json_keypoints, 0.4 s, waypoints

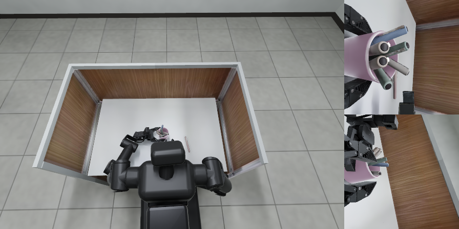R 321 -16 121, 98 18 -4, 16 -94 -28, 46. L 403 26 38, 16 -94 -31, -99 -17 0, 88. Camera -116 -19 1400, 46 -1 -89, -2 -100 0
{"right": {"points": [202.8, -38.0, 125.9, 315.2, 15.1, 130.3, 326.0, -47.0, 111.7]}, "left": {"points": [383.9, 138.0, 74.5, 350.4, 16.3, 37.7, 456.5, 34.8, 37.5]}}

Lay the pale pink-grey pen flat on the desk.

{"right": {"points": [202.1, -33.1, 110.5, 314.1, 19.4, 124.6, 326.1, -42.8, 105.5]}, "left": {"points": [383.9, 138.0, 74.6, 354.5, 17.0, 37.7, 452.6, 34.1, 37.6]}}
